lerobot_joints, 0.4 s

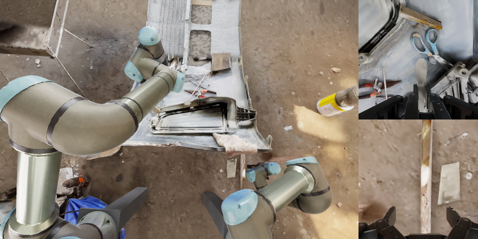R joints 23 31 69 -190 -90 -67, 275 -593 210, -1 0 -100, 0 100 0, 87. L joints 67 -35 79 -135 -98 4, 712 87 788, -3 -12 -99, 44 89 -13, 14. Camera 286 -15 1715, 21 1 -98, 7 -100 0
{"right_j1.pos": 22.7, "right_j2.pos": 30.8, "right_j3.pos": 68.8, "right_j4.pos": -190.1, "right_j5.pos": -90.3, "right_j6.pos": -66.5, "right_grip.pos": 99, "left_j1.pos": 66.9, "left_j2.pos": -35.0, "left_j3.pos": 79.1, "left_j4.pos": -135.4, "left_j5.pos": -97.8, "left_j6.pos": 3.7, "left_grip.pos": 16}

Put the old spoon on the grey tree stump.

{"right_j1.pos": 22.7, "right_j2.pos": 30.8, "right_j3.pos": 68.8, "right_j4.pos": -190.1, "right_j5.pos": -90.3, "right_j6.pos": -66.5, "right_grip.pos": 100, "left_j1.pos": 76.0, "left_j2.pos": -41.5, "left_j3.pos": 84.0, "left_j4.pos": -138.8, "left_j5.pos": -104.2, "left_j6.pos": 11.3, "left_grip.pos": 0}
